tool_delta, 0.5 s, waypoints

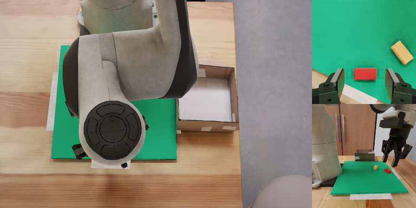R -86 841 233, -11 97 23, 91 0 42, 46. Camera 896, 0 94 34, 100 0 0

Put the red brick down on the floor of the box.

R492501531500501499496
